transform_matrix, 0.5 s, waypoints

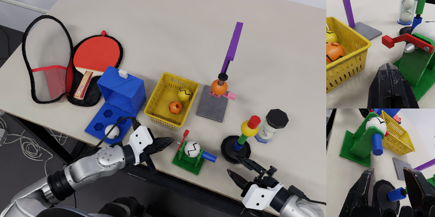R 302 -135 90, 34 89 -29, 74 -6 67, 35. L 305 35 54, 76 -60 -24, -62 -79 1, 0. Camera 74 -59 687, 43 21 -88, 44 -90 0
right matrix: -0.577 0.744 0.339 0.302 0.442 -0.065 0.895 -0.135 0.687 0.666 -0.291 0.090; gripper: 0.035
left matrix: 0.192 -0.618 0.762 0.305 -0.138 -0.786 -0.602 0.035 0.972 0.010 -0.237 0.054; gripper: 0.000

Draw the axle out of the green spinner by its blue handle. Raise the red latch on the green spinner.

right matrix: -0.632 0.715 0.299 0.296 0.443 0.017 0.896 -0.131 0.635 0.699 -0.328 0.078; gripper: 0.034
